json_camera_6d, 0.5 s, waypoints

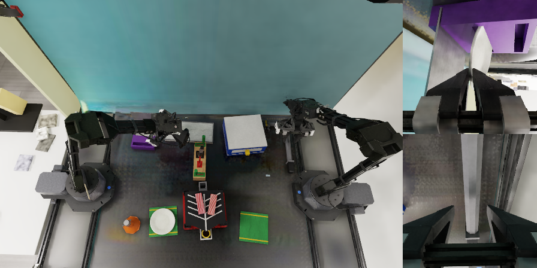R 393 27 1082, -1 65 76, 100 5 -3, 39. L -225 -25 1064, -64 3 77, -34 89 -31, 2. Camera 1034, 1 -44 -90
{"right": {"position": [0.393, 0.027, 1.082], "rotation": [0.059, -0.760, 0.647, 0.998, 0.055, -0.027], "gripper": 0.039}, "left": {"position": [-0.225, -0.025, 1.064], "rotation": [0.690, 0.457, 0.562, -0.336, 0.889, -0.310], "gripper": 0.002}}

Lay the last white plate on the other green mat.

{"right": {"position": [0.393, 0.026, 1.082], "rotation": [0.059, -0.760, 0.647, 0.998, 0.054, -0.027], "gripper": 0.040}, "left": {"position": [-0.223, -0.042, 1.040], "rotation": [0.698, 0.455, 0.553, -0.338, 0.890, -0.306], "gripper": 0.000}}
